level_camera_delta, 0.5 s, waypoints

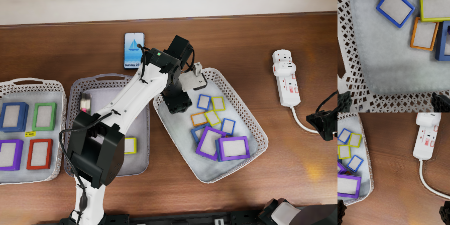R 391 644 241, -25 82 52, 95 11 28, 88. L 25 790 351, 22 97 7, 37 -1 -93, 74. Camera 905, 0 93 36, 100 1 0

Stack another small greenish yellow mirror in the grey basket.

R500500500500500500500 L627536524506526493499
